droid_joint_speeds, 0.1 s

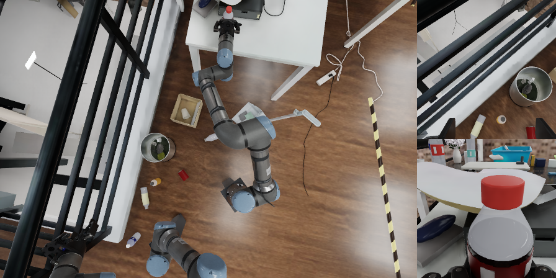R joints -107 -141 -58 -2 68 8, 860 -785 846, 71 -61 -35, -65 -76 0, 53. L joints -44 -53 -110 -87 69 42, 374 338 976, 49 0 -87, 0 -100 0, 88. Camera 302 -260 1837, 8 -6 -99, -58 -82 0

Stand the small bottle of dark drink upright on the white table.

[0.00, -0.05, -0.04, 0.10, 0.00, 0.00, 0.85, 0.00, 0.00, 0.00, 0.00, 0.00, 0.00, 0.00]
